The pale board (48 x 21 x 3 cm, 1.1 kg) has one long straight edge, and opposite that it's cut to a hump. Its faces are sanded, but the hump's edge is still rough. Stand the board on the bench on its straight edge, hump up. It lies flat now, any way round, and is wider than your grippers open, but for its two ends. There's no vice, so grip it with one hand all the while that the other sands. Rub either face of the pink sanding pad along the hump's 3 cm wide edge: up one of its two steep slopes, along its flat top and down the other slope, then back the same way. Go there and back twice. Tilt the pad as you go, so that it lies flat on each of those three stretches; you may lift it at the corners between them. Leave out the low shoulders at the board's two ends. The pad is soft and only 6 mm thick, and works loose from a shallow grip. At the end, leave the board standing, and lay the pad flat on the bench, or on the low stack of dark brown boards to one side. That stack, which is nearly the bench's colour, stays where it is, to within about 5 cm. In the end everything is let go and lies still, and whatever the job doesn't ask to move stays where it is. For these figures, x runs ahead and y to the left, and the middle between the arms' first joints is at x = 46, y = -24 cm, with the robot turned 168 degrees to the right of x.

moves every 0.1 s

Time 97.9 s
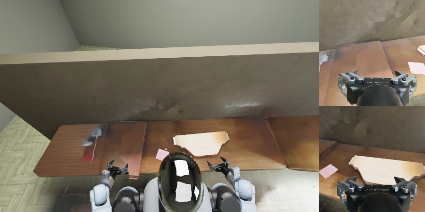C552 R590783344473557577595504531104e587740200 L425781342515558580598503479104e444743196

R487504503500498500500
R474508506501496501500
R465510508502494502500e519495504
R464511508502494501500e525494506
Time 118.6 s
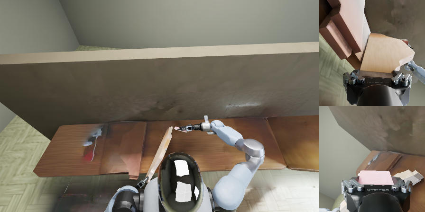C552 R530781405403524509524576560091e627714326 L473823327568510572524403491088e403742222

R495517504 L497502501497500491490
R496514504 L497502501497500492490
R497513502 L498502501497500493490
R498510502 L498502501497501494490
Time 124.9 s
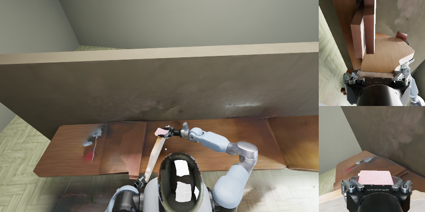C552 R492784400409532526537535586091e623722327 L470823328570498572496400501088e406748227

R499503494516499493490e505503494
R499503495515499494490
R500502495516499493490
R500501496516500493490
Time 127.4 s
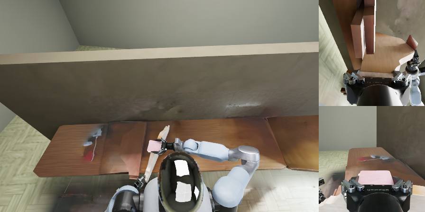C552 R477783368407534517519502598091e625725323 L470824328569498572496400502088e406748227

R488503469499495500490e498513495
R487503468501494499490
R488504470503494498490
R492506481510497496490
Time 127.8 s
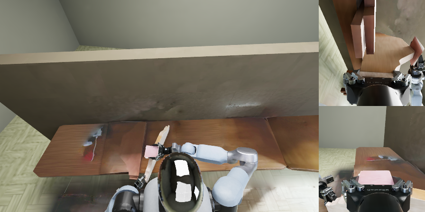C552 R472783358407534512512500599091e624728322 L470824328569498572496400502087e406748227

R498508492515499494490
R500508496517500492490
R501508497517500492490e500504498
R502507498517500492490e499506497
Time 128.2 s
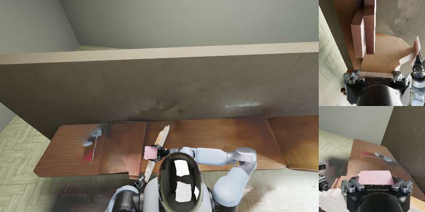C552 R471784357410539520510473596091e623728323 L470824328569498572496400502087e406748227

R503507499516501492490
R503507500516501492490
R503506500517501492490
R503506501517501492490
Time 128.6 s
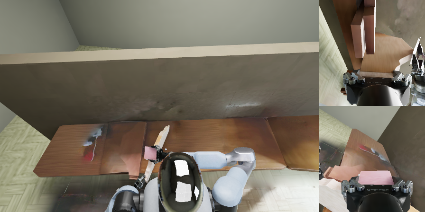C552 R471784357415541533506446584091e621729324 L470824328569498572496400502087e406748227

R503505502517501492490
R503505503517501492490
R504504503518501492490e493506502
R501513496510501495490e493513498
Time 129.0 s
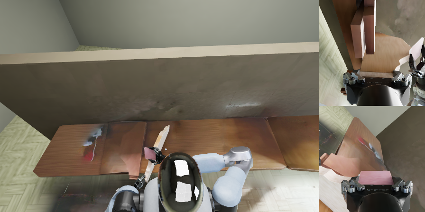C552 R471784356419540543500427568091e618731326 L470824328569498572496400502087e406748227

R498523489502501498490
R496527487
R496526488
R496526488
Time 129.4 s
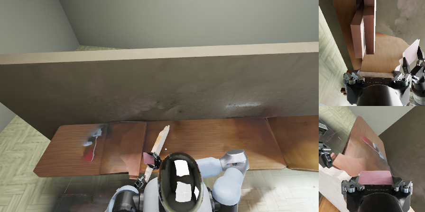C552 R468792350420541543499426568091e615737324 L470824328569498572496400502087e406748227

R496526488
R496526488
R496526488
R501508502e500507493
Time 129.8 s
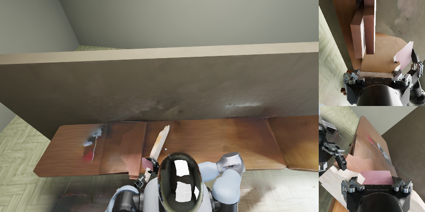C552 R466802342420541543499427568091e611743322 L470824328569498572496400502087e406748227

R506489516e509495497
R509476527
R509473529
R508473528
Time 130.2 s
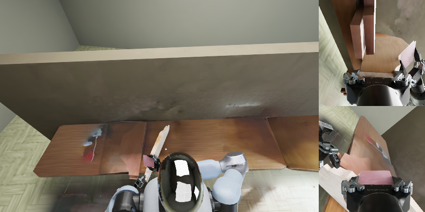C552 R468796347420543542498428569091e615739322 L470824329570498572496400501087e406749227

R508473528
R508472530
R509473529
R506482522494502503490
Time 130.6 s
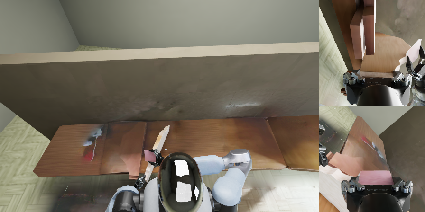C552 R471787354419543541498429571091e619733323 L470824329570498572496400501087e406749227

R503491515487502506490
R502496511485502507490
R502498509484501507490e508504489
R502499509491501504490e505504492
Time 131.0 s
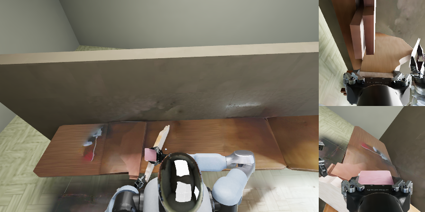C552 R471786355416543532504445584091e622733321 L470824329570498572496400501087e406749227

R503499510
R503500509
R503500509
R503500509
R503500509
R503500509
R503500509
R503500508494502502490
R503500508486502505490
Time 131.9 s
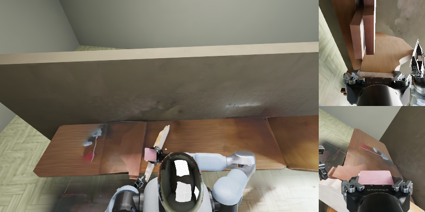C552 R471786355414543528506454588091e622733320 L470824329570498572496400501087e406749227

R502500508483501506490
R502499509484501506490
R503499509484502506490
R503499508484502506490e502507491
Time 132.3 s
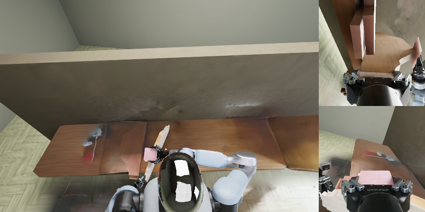C552 R470785354410539517509478597091e623734318 L470824329570498572496400501087e406749227

R503498508484501506490e501508491
R504497508483501506490
R508499520491504503490
R512501531498506501490
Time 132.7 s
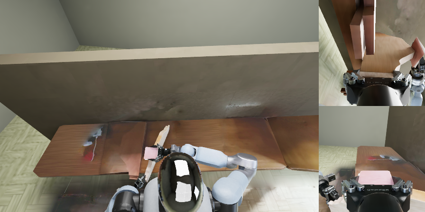C552 R472784357407535512511497599091e624736316 L470824329570498572496400501087e406749227

R515501535500507500490
R516502536501507499490
R516502536501507499490
R516502537501507499490e502503495
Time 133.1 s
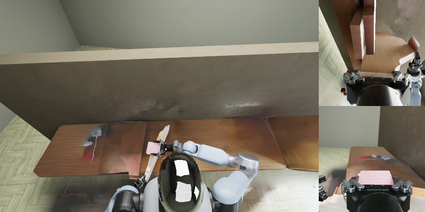C552 R476783367408535518519497598091e625735315 L470824329570498572496400501087e406749227

R517503537501507499490e501504494
R517503536500506500490
R517504535500506499490
R518504537501507499490
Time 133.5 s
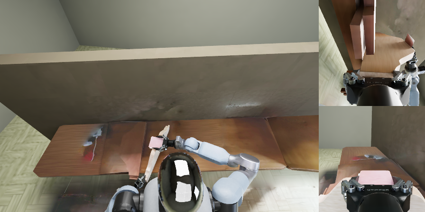C552 R480783377409534523524497597091e625736315 L470824329570498572496400501087e406749227

R518504536501507499490
R518504536501507499490
R518504536500507499490e499504497
R518504535500507499490e498506497
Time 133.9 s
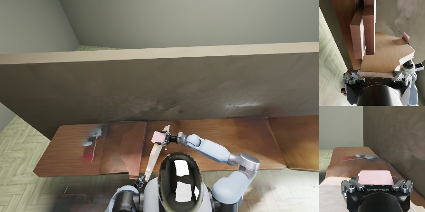C552 R486783390411534531532497595091e625736315 L470824329570498572496400501087e406749227

R517504533498507500490
R517505533497507500490
R512506523490504502490
R507507512484502505490
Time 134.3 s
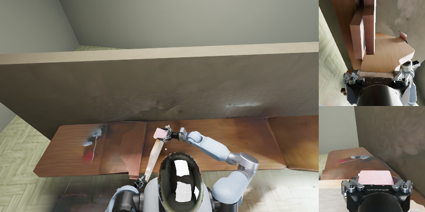C552 R490783397411534531536509593091e623737315 L470824329570498572496400501087e406749227

R506506508483502506490
R506507506482502505490
R505507505482501505490e492510499
R505507505482501505490e491511499
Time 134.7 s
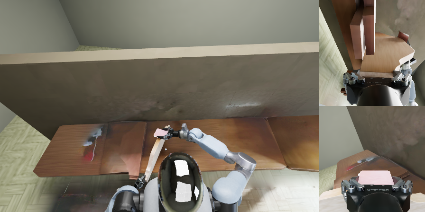C552 R490783397408532524534532588091e621739316 L470824329570498572496400501087e406749227

R505506505481501506490
R504506504481501506490
R504507504482501505490
R504506503482501505490
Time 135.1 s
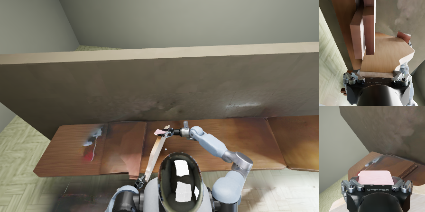C552 R491782398405526515528561574091e617742318 L470824329570498572496400501087e406749227

R504506503481501505490
R503506502481500505490
R505516509489500502490
R507526515497500500490e489497513
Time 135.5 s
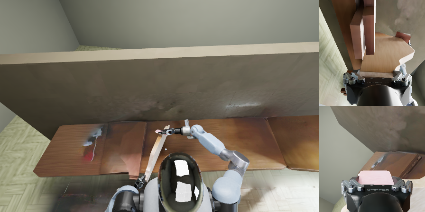C552 R492784400403520510522576561091e613743321 L470824329570498572496400501087e406749227

R509531518e487495515
R510532518
R509532518499501497490
R508532518
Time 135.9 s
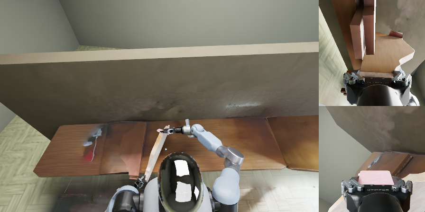C552 R495793408403520510522576561091e607742326 L470824329570498572496400501087e406749227

R508532518
R509532518
R505515504
R501498490500501497490
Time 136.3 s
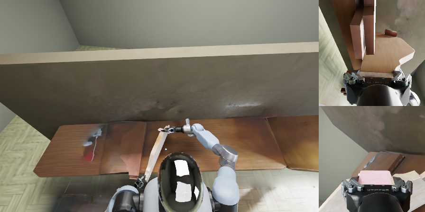C552 R497799412403522512525576560091e602743329 L470824329570498572496400501087e406749227

R495484479
R488477475
R488483481500497501490
R493494490e503496501
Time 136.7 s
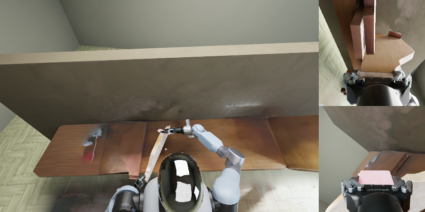C552 R496793407403523512525576560091e609742325 L470824328570498572496400501087e406749227

R496500495
R496500496
R496500496
R496500496
R496500496
R496500496
R493492488
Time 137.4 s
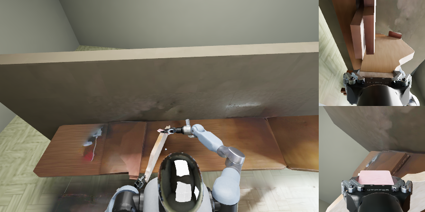C552 R495793407403523512525576560091e610741325 L470824328570498572496400501087e406749227

R491483481
R488476475
R487475474
R489485481508498499490
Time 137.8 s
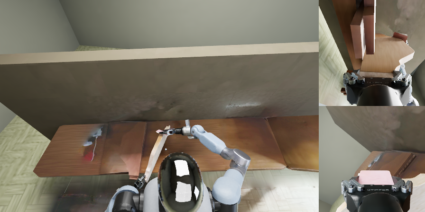C552 R493785401404524513526574562091e615739321 L470824328570498572496400501087e406749227

R492495488515498496490e511492498
R495500493517499494490e510491498
R495502493517499493490
R495502493517499494490
